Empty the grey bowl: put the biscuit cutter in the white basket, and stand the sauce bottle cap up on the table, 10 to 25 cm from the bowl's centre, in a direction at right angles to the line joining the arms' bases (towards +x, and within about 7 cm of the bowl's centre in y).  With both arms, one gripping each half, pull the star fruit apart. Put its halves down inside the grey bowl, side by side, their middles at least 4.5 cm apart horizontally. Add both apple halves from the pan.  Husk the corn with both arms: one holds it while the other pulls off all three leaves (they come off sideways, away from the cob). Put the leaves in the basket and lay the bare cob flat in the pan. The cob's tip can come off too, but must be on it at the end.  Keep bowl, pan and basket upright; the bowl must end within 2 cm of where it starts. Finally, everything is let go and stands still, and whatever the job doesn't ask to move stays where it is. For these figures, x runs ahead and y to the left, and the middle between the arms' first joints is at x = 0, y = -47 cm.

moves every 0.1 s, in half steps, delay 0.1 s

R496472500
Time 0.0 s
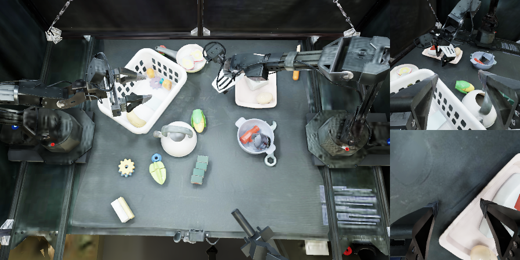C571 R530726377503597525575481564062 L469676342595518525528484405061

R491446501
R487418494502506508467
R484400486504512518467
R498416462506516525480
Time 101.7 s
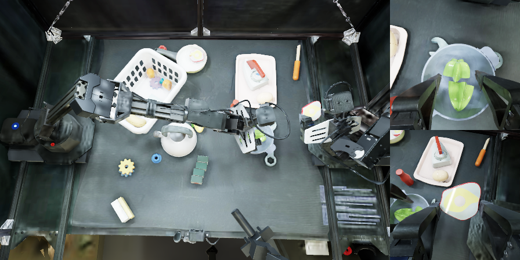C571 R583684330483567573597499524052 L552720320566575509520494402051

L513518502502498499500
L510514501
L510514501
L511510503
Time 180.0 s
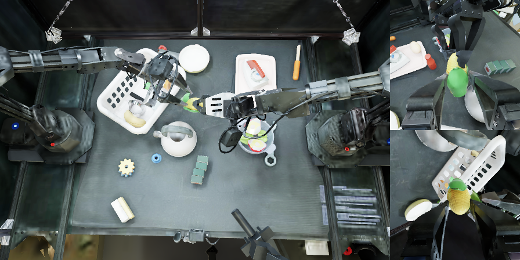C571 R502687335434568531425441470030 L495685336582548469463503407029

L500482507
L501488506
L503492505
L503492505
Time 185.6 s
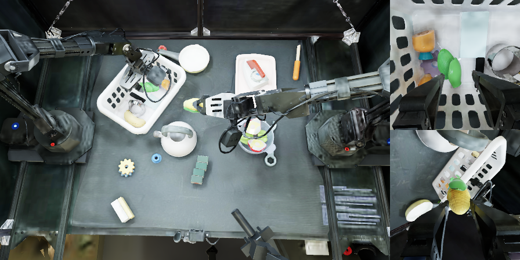C571 R502687335434568531425441470030 L452723368515598490451498413041

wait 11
R500500500471528511490 L501474502
R501500502443556521490 L502448499
R500498500426574529490 L506422501499500498500
R499498503423576531490 L511412503499498494500
R497496502452550520490 L509438504499498494500
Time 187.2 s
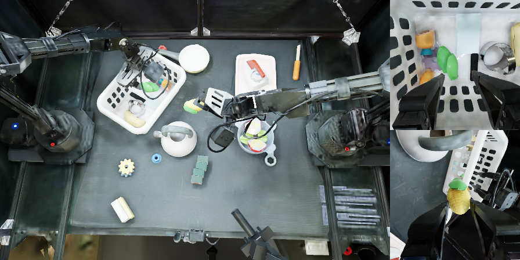C571 R502687335435570530432429518030 L451714368515598489450498413041

R496494500452548520490 L520446495494494483500
R497494502439562526490 L529444487489490471500
R495496503426574529490 L547440473487488463500
R495492503427574531490 L557446463486488462500
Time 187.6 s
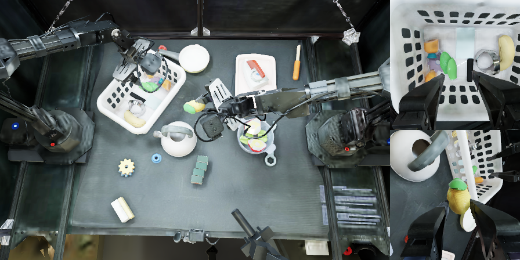C571 R502687334436571529458436565030 L455705365526595485453499412041

R495492503452548520490 L542468469489492474500
R493490504452548520490 L545474466487492475500
R494490506440560525490 L552470459486492469500
R494490509453548519490 L544474464489494474500
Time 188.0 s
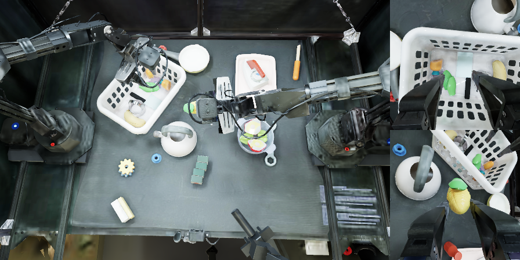C571 R502687334436572526489457590030 L462699360541589481458500409041

R495490508452550520490 L546474460487494475500
R495490508441560527490 L553470456485494472500
R495490508454550521490 L545476463488496477500
R496490509479524511490 L547474462485494476500
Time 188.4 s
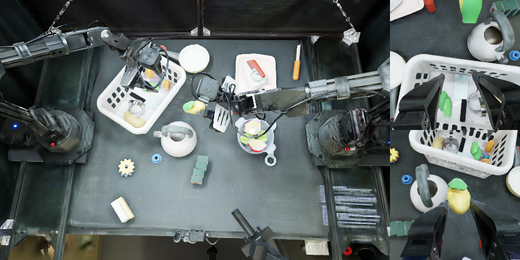C571 R501687335435572524531496595030 L472694352558578476462500407041

R497492507495506503490 L550470460483492473500
R498492508 L542476465485494476500
R496492509 L539480469487496480500
R496490509 L539482471488496481500
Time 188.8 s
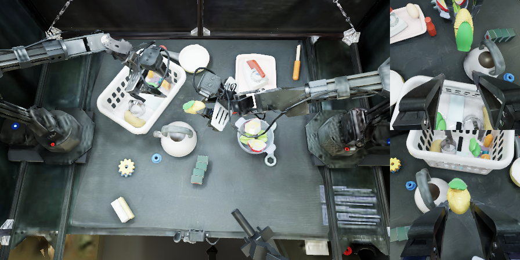C571 R501687335435573524537502593030 L479690346568568473465498406041

R495488508 L539484469488496481500
R496490505 L534488472491498485500
R496492505 L525494483492498491500
R499496503 L520502487492498495500
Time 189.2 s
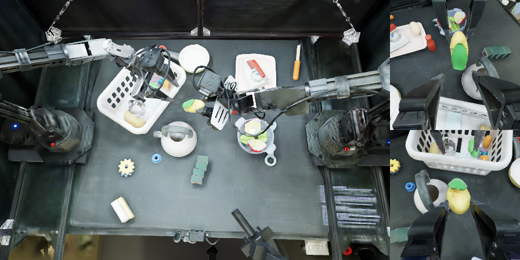C571 R501686336435572524537502593030 L485686341576558471467497406041

R498494501 L518510491493498497500
L518514491
L520516490
L520518490497500499500
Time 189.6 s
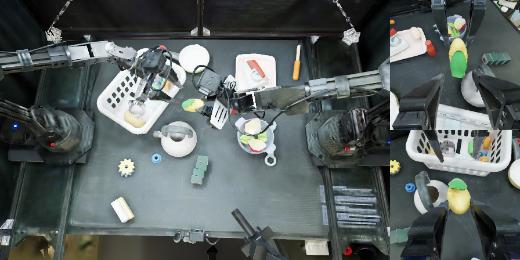C571 R501686336435572524537502593030 L488686340579555471468496405041

L520514490
L515512493
L510510496
L507508500
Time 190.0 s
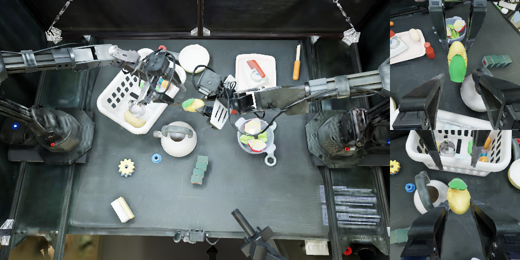C571 R501686336435572524537502593030 L490687338579554471468496405041

L506506499
L504508500
L503508498
L504504500
